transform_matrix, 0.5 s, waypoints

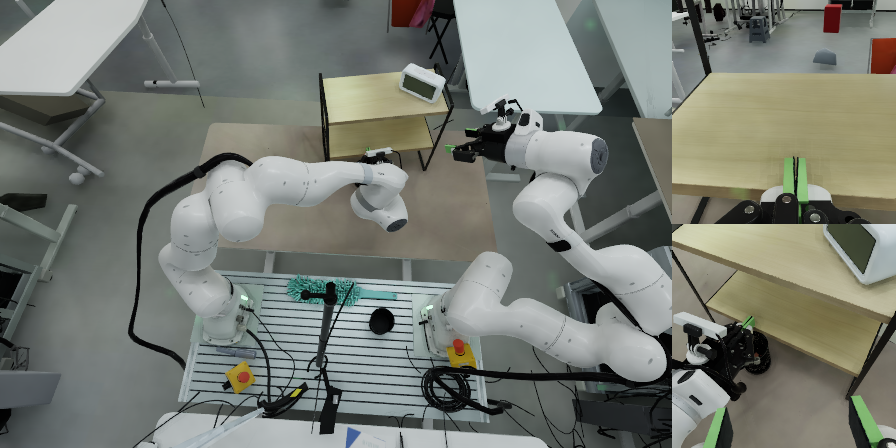R 384 -322 401, 58 57 -58, 69 -72 0, 82. L 503 -93 174, 94 25 -21, 26 -97 0, 1. Camera -232 -16 1139, 42 2 -91, 5 -100 0
right matrix: 0.421 0.694 0.585 0.384 0.402 -0.720 0.566 -0.322 0.813 -0.003 -0.582 0.401; gripper: 0.082
left matrix: 0.206 0.257 0.944 0.503 0.058 -0.966 0.250 -0.093 0.977 0.003 -0.214 0.174; gripper: 0.001

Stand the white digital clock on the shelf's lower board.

right matrix: 0.421 0.693 0.586 0.385 0.403 -0.721 0.563 -0.322 0.813 -0.001 -0.583 0.401
left matrix: 0.164 0.263 0.951 0.467 0.043 -0.965 0.260 -0.089 0.985 -0.002 -0.170 0.186
